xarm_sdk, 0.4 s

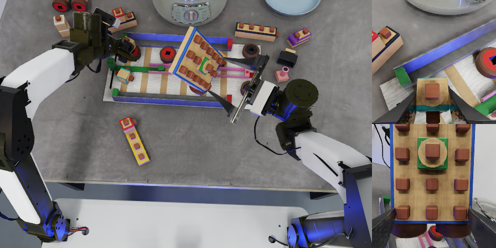R 342 -88 200, 45 89 -1, 82 -41 39, 77. L 513 170 71, 60 -35 -72, -50 -87 0, 31. Camera -2 -28 795, 35 2 -94, 3 -100 -1
right.set_servo_cartesian([341.8, -88.1, 200.0, 91.0, -67.2, 152.2])
right.set_gripper_position(744)
left.set_servo_cartesian([512.9, 169.9, 70.6, 179.9, -43.8, -29.8])
left.set_gripper_position(299)

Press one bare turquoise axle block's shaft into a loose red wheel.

right.set_servo_cartesian([341.8, -88.1, 199.9, 91.0, -67.2, 152.2])
right.set_gripper_position(351)
left.set_servo_cartesian([519.0, 166.2, 65.1, 179.9, -43.8, -28.7])
left.set_gripper_position(0)
